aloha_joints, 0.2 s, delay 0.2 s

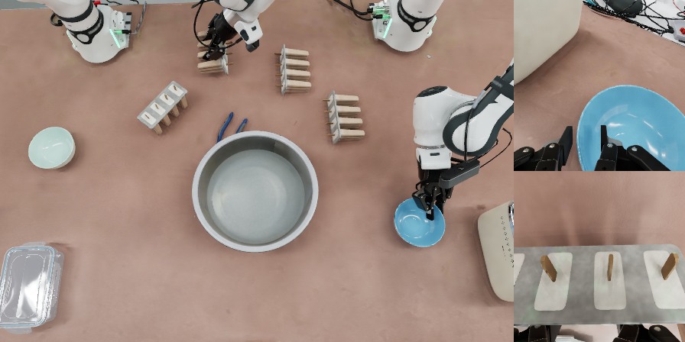R joints 45 28 37 -122 -19 105 6, 74 -147 75, 0 -61 -79, 100 2 -2, 61. L joints 40 38 -43 -128 140 142 -149, 629 507 42, 72 19 -67, 42 -89 20, 35. Camera 830 29 1042, -32 -2 -95, 2 100 -3
[0.697, 0.671, -0.747, -2.229, 2.440, 2.485, -2.593, 0.39, 0.785, 0.494, 0.652, -2.127, -0.336, 1.826, 0.099, 0.68]

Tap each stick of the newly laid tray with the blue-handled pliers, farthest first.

[0.789, 0.550, -0.848, -2.325, 2.358, 2.509, -2.567, 0.39, 0.798, 0.546, 0.623, -2.154, -0.388, 1.922, 0.138, 0.23]
